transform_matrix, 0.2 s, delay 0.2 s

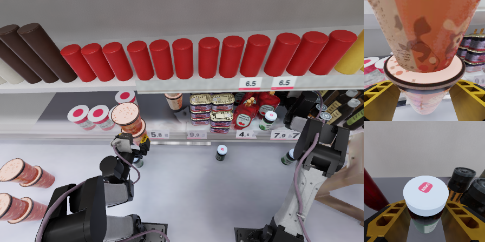R 639 -433 72, 98 -2 -18, -2 -100 1, 44. L 347 273 123, 99 -11 -4, -11 -99 -2, 80. Camera 26 9 700, 56 10 -82, 5 -100 -8
right matrix: 0.176 -0.023 0.984 0.639 0.010 -1.000 -0.025 -0.433 0.984 0.014 -0.175 0.072; gripper: 0.044
left matrix: 0.033 -0.107 0.994 0.347 -0.026 -0.994 -0.106 0.273 0.999 -0.023 -0.035 0.123; gripper: 0.080

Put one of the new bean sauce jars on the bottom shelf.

right matrix: 0.192 -0.036 0.981 0.646 -0.012 -0.999 -0.035 -0.430 0.981 -0.005 -0.193 0.053; gripper: 0.038
left matrix: 0.058 0.033 0.998 0.347 0.005 -0.999 0.032 0.242 0.998 0.003 -0.058 0.120; gripper: 0.074
